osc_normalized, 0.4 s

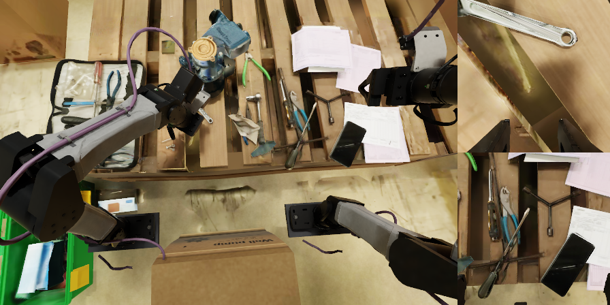R 273 -360 325, 50 -3 -87, -1 -100 3, 90. L 312 87 84, 22 -13 -97, -58 -81 -3, 30. Camera 50 2 722, 24 -4 -97, -6 -100 3

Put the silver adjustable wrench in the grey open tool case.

[0.000, 0.000, 0.000, 0.000, 0.000, 0.000, -1.00, 0.092, -0.091, -0.053, -0.092, -0.286, 0.816, 0.19]
